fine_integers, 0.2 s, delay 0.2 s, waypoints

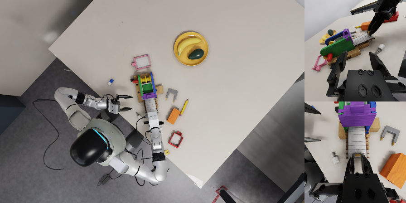R 253 -76 44, 41 59 -70, 81 -58 -1, 16. L 210 49 64, 72 -65 -26, -69 -60 -40, 61. Camera 266 -65 1327, 3 3 -100, 71 -70 0
25336,-7590,4381,-23135,-11853,-9688,1581,21007,4882,6448,19725,-12940,17791,6074

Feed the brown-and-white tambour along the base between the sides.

26321,-6595,4381,-23225,-11806,-9827,0,20980,4879,6517,19730,-12913,17789,5986
